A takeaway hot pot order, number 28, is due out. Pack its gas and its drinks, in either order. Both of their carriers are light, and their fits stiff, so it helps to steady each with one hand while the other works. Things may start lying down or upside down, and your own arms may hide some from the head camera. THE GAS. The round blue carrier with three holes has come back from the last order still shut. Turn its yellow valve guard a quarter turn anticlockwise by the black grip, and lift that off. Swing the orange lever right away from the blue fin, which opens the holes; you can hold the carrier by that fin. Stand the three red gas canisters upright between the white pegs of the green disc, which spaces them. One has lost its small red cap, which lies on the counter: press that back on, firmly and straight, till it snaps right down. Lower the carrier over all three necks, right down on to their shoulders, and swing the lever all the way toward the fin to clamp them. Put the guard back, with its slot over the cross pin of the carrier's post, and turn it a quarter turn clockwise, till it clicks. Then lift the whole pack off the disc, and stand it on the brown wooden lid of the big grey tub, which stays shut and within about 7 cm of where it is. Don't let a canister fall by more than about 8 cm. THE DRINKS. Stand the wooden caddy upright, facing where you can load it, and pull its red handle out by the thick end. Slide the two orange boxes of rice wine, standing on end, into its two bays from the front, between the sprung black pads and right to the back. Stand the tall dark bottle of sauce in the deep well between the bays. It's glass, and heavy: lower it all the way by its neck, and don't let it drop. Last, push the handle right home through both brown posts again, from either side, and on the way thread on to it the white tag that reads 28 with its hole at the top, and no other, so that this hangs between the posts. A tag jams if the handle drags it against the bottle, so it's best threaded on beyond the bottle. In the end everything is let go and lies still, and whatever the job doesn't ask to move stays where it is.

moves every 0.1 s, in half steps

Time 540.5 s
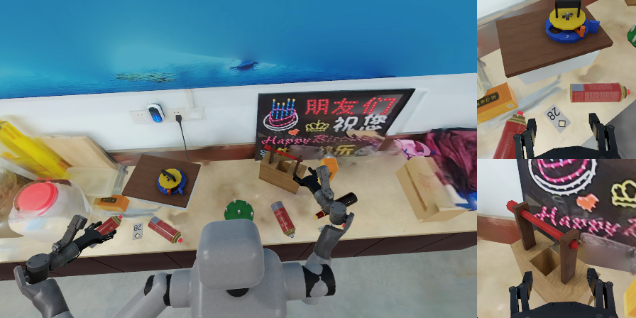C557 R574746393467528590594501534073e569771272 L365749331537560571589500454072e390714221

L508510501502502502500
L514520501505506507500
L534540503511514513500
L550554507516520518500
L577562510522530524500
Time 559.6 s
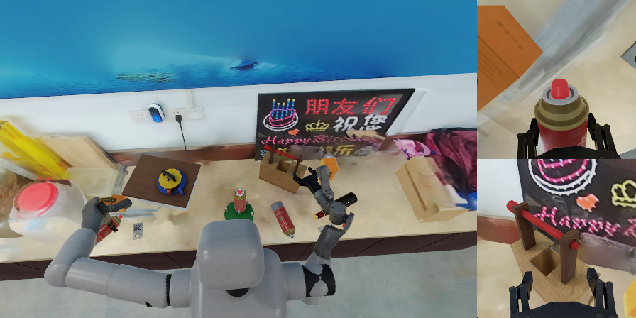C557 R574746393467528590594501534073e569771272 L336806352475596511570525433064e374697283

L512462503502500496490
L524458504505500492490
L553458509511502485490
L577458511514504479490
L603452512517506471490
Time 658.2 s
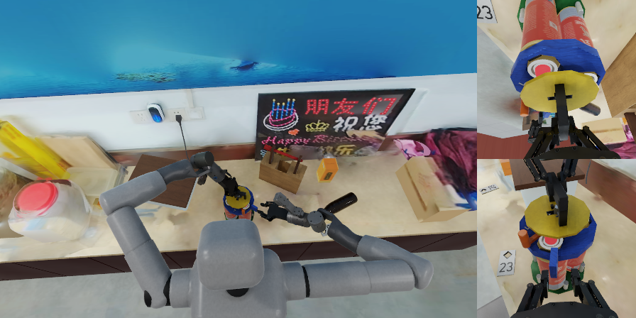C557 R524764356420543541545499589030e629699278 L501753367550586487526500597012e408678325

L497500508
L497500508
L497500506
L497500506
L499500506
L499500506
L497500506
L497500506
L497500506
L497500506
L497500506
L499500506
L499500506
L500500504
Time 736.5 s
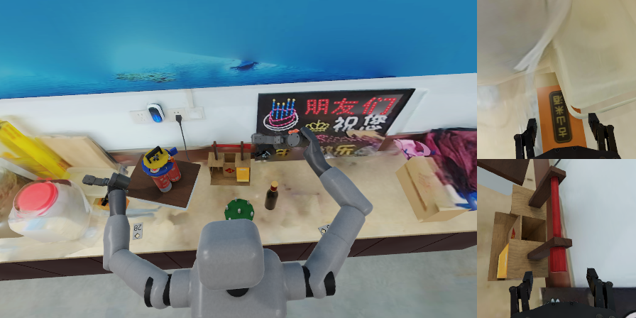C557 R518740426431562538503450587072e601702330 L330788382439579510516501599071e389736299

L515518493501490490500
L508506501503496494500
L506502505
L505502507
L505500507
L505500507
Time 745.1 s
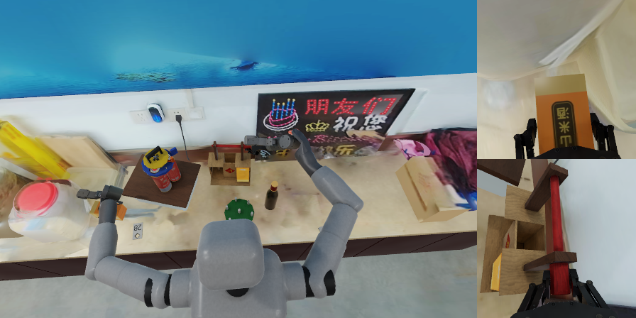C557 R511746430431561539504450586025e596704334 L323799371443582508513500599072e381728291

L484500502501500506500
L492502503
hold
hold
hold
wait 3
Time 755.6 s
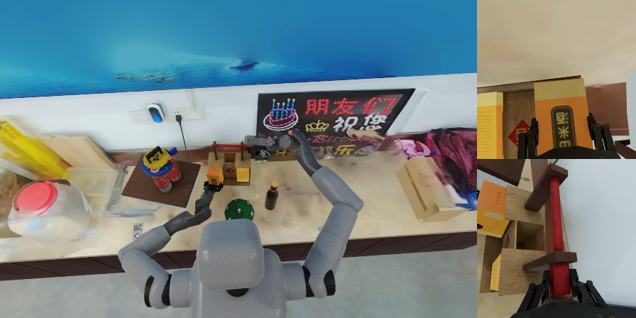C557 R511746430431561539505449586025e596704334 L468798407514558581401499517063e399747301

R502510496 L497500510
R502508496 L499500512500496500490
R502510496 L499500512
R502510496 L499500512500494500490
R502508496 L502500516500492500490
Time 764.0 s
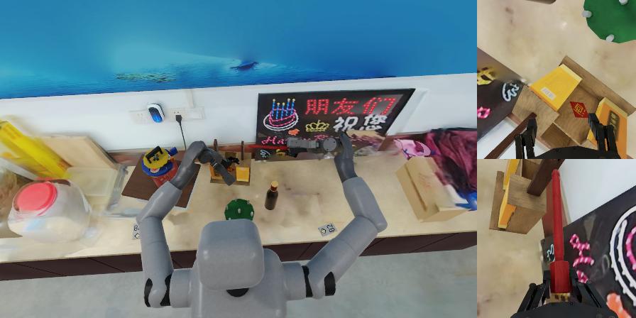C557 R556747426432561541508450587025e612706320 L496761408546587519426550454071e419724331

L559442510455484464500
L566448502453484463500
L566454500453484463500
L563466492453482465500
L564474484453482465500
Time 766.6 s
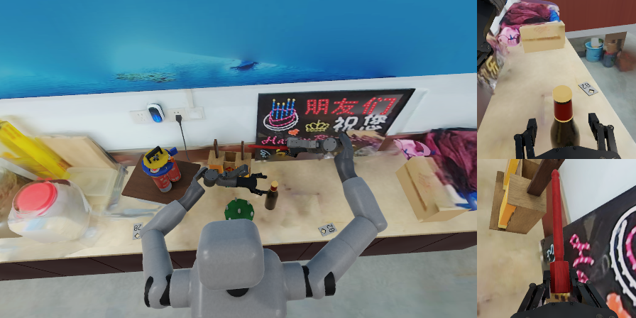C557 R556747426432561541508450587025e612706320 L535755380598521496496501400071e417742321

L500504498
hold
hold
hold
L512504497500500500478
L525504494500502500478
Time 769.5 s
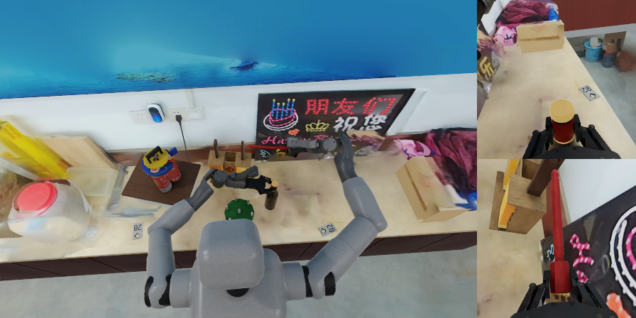C557 R556747426432561541508450587025e612706320 L545757379597522496496500400026e423743323

L498452502500498498490
L496432504
L476424518503486494490
L457434530503472494490
L436436536502464496490
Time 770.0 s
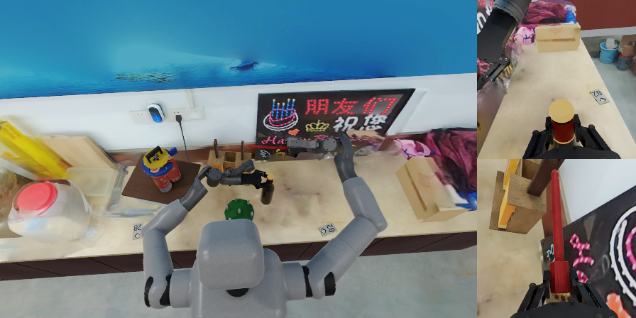C557 R556747426432561541508450587025e612706320 L538747384597523511511499401026e417742321

L433432532502464496490
L431422531505464494490e465518462
L431420529504466496490e475520465
L433418528505466494490
L433416530505466494490
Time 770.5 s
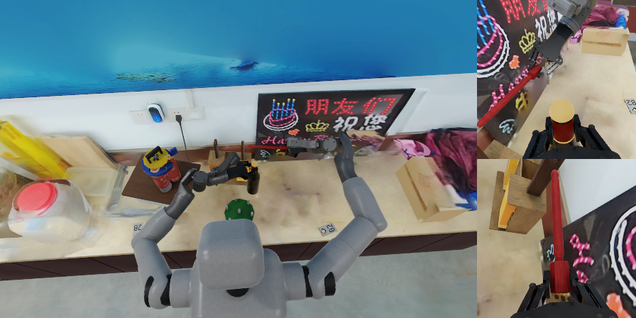C557 R556747426432561541508450587025e612706320 L521735392589523539541499409026e409745313

L433418530504468496490
L433416532504466496490
L434416540504464496490
L440418542504464496490
L447422551506464497490
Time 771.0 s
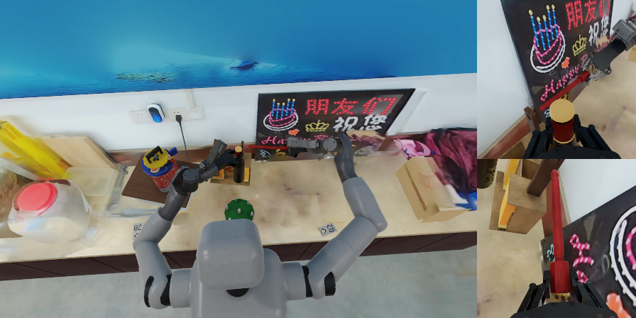C557 R556747426432561541508450587025e612706320 L502719404568525569571500430026e411746314

L448424559506462497490
L455440574504458496490
L464452583505456494490
L478466584504460496490e556484540
L484476583504464496490e548474539
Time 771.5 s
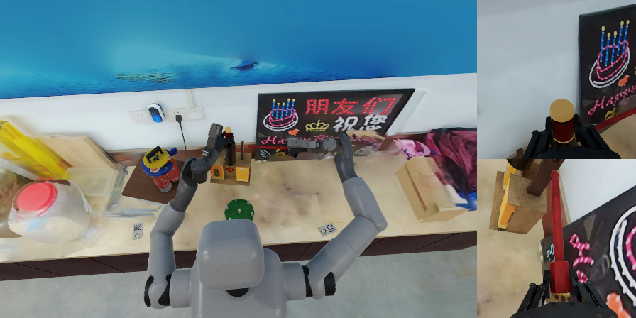C557 R556747426432561541508450587025e612706320 L491711425538523590592500461026e425746322

L491488567504472498490
L499496550504478498490
L504502524502490498490
L501502506
L500494500e486494501
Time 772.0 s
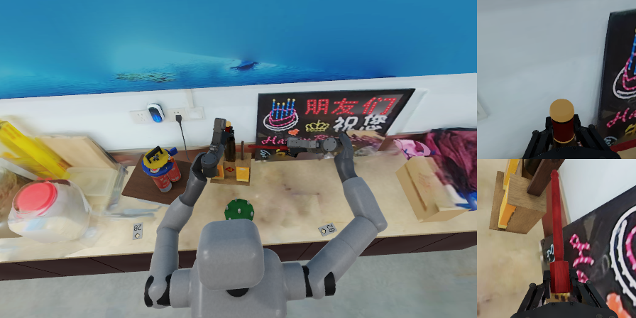C557 R556747426432561541508450587025e612706320 L491714433526523594596500473026e431744325

L498490500e488494501
L496482502
L496480502
L496480502
L496480500
L496480500
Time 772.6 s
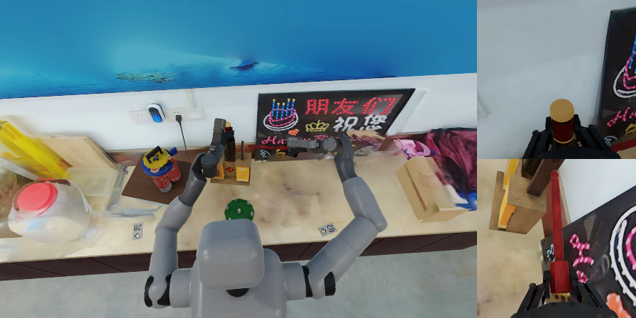C557 R556747426432561541508450587025e612706320 L491714433526523594596500473026e429744325

L498484500
L498486500
L498486500
L498486500
L498486500
L498486500
L500488498
L500494498
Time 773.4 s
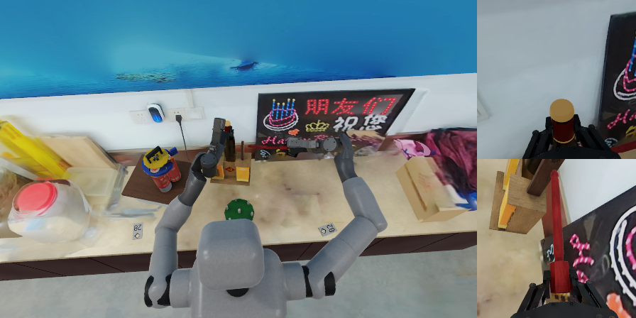C557 R556747426432561541508450587025e612706320 L490713433526522594596500473026e429743325

hold
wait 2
L498502498
L498506496
L498512498
L500514498
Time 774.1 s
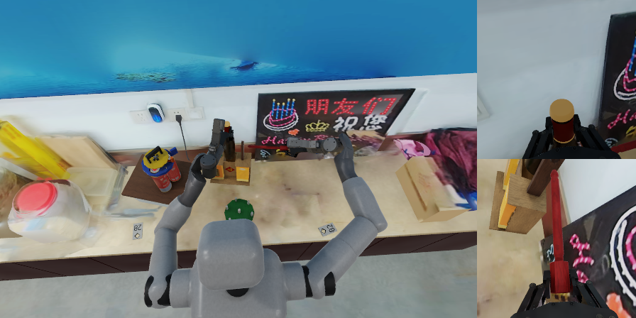C557 R556747426432561541508450587025e612706320 L490713433526521594596500473026e429744324

L502516498
L504518498
L502518500
L500518500
L502518498
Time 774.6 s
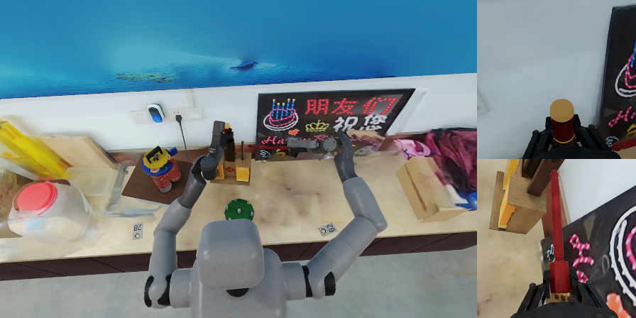C557 R556747426432561541508450587025e612706320 L490716433526521594596500473026e428745323

L502520498
L504514498
L502508498
hold
hold
L502514500
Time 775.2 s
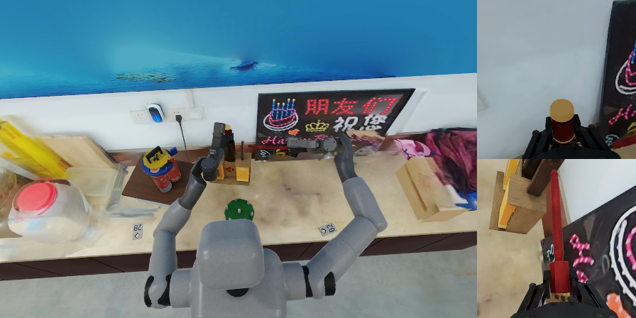C557 R556747426432561541508450587025e612706320 L490718433526521594596500473026e427746323

L502526500
L502550500
L500568500
L500580500498502502490
L500582502
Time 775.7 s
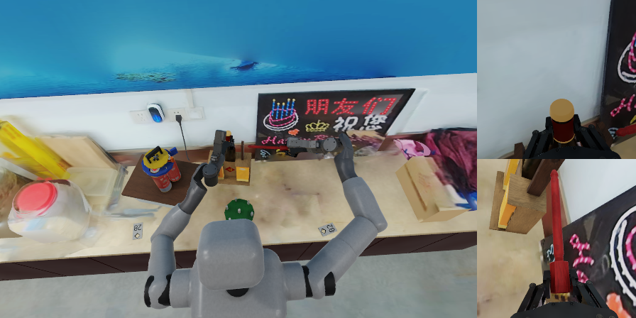C557 R556747426432561541508450587025e612706320 L490731433527520594596500472026e425750318

L498580502
L498580500
L498580500e503528472
L500578500e507526473
L500564500
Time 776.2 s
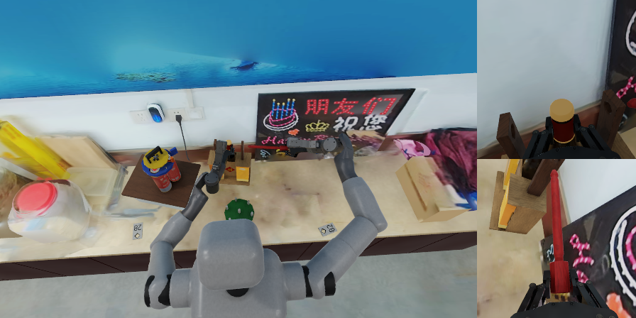C557 R556747426432561541508450587025e612706320 L490749433527521594596501472026e424756312

L500548498
L502534498
L500528500
L500522500
L500520500
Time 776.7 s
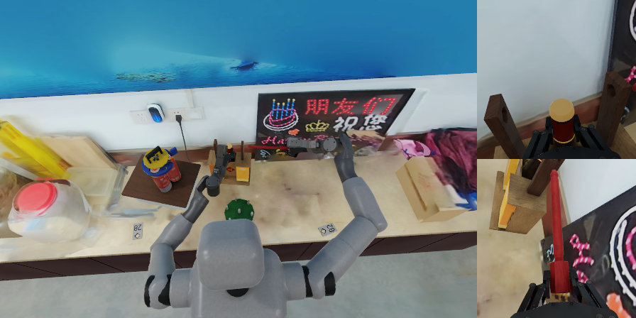C557 R556747426432561541508450587025e612706320 L490755433527521594596501472026e424757310

L500514500
L500508500
L500504500
L500504500
L500504500
L500504500
L500504500
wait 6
L500502498500502500540
L500502498500502500540
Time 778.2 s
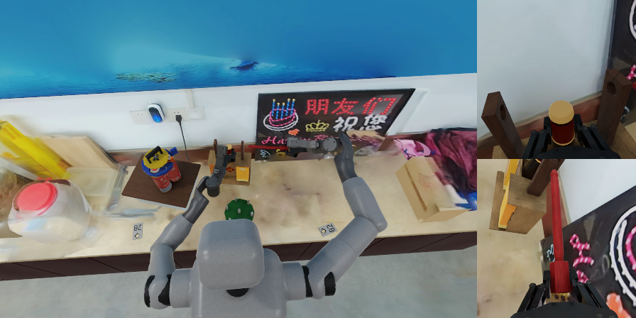C557 R556747426432561541508450587025e612706320 L490756433527521594596500472040e424757310

L500504500498500500537
L500504500498500500517
L500504498
L498506498
L500506498
L500506498
L500506498
L500506498
L495504485
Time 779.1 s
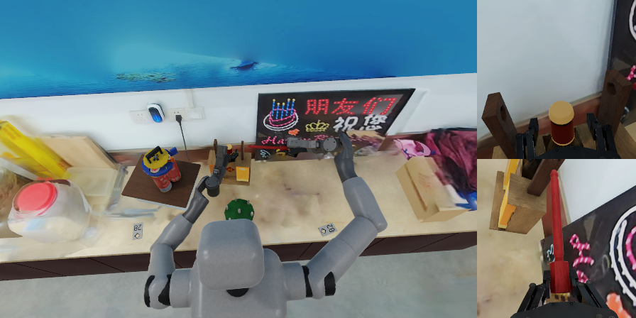C557 R556747426432561541508450587025e612706320 L490755433528521594596500472067e423757309

L492500475
L484494458
L481490446
L466482440504504504500
L452474439505506507500
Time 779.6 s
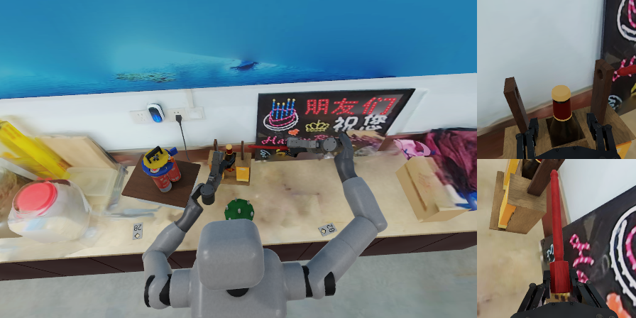C557 R556747426432561541508450587025e612706320 L485752421529520594595502470067e415758301

L428472433503506506500e426494435
L417472424503508506500
L405486421498504504500
L401498420494500501500
L401510420490498499500
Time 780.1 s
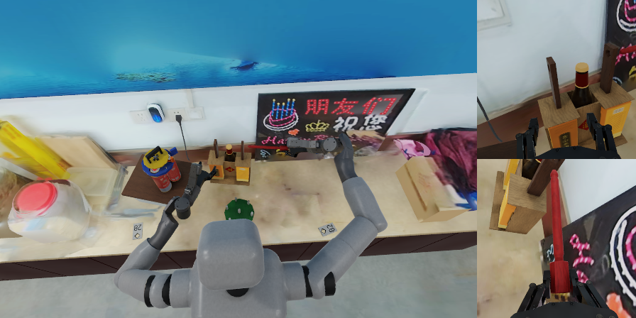C557 R556747426432561541508450587025e612706320 L462748402532522592594504467067e395752281

L401520422486496497500e442456392
L404528428484492496500e456454395
L408534431482490494500
L419536440484492496500
L429538447486492499500
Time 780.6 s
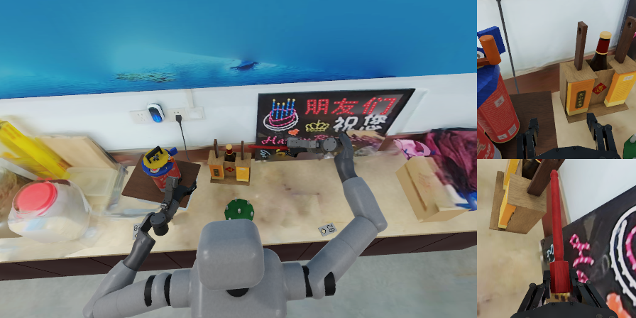C557 R556747426432561541508450587025e612706320 L442753387528531591596495472067e383740258

L432540451486492497500
L434540451486492497500
L423546446484490496500
L413556439482486496500
L404562436482484496500
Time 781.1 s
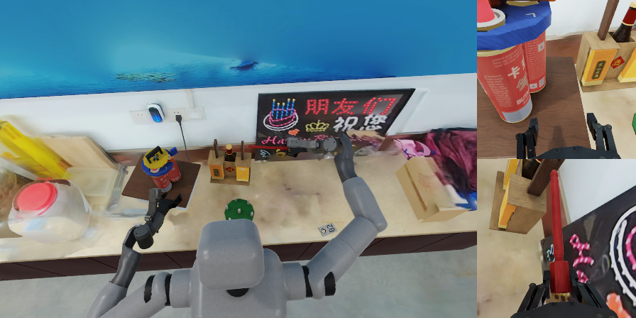C557 R556747426432561541508450587025e612706320 L421765373521542588598489482067e387734238

L402566436482484496500
L401568438486482499500
L403568438488482501500
L403570438490482503500
L403570440491482505500
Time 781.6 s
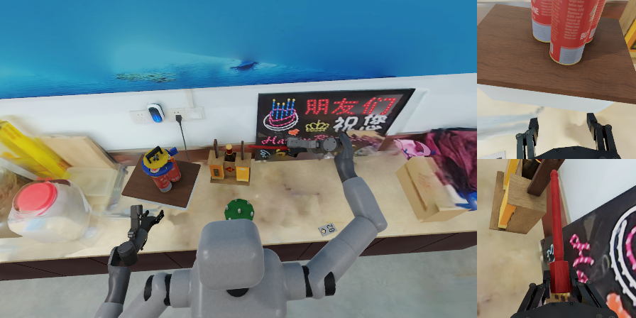C557 R556747426432561541508450587025e612706320 L397781358508551586599489498067e395731223

L405572441495482506500
L407572441497484508500
L417570444499484508500
L424562450503486508500
L440552460503488508500
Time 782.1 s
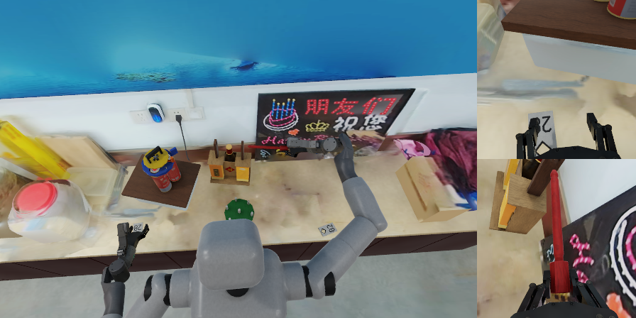C557 R556747426432561541508450587025e612706320 L376796345493549587599497510067e401731217

L451544465503490508500
L470528479504494504500
L479520486502496502500
L490508495
L498506496
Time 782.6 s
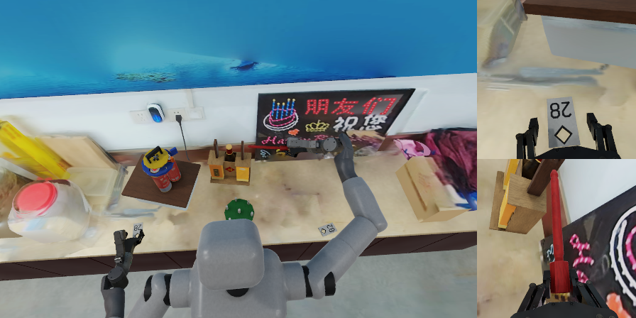C557 R556747426432561541508450587025e612706320 L370801341487547587599500515067e403733216

hold
hold
L500510502
L497520506
L497526510
L497528512
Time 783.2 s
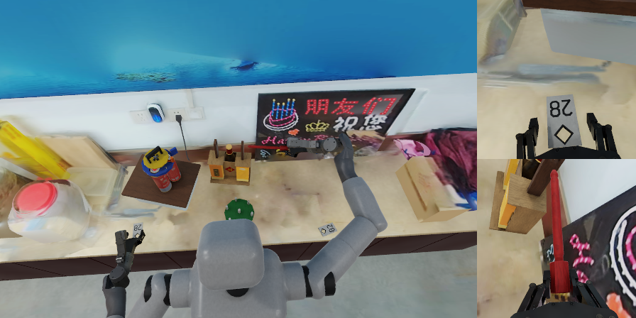C557 R556747426432561541508450587025e612706320 L369805342487547587599500515067e403735218

L499528512
L499528510
L499524508
L497518506
L498508504
